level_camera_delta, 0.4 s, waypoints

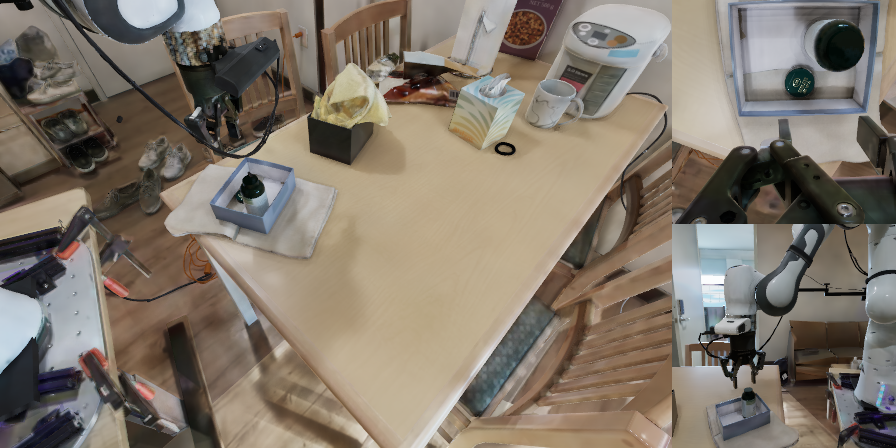R -213 408 528, -1 100 0, -32 0 -95, 54. Camera 581, 0 78 62, 100 0 0

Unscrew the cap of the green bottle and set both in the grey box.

R502499501500500500499
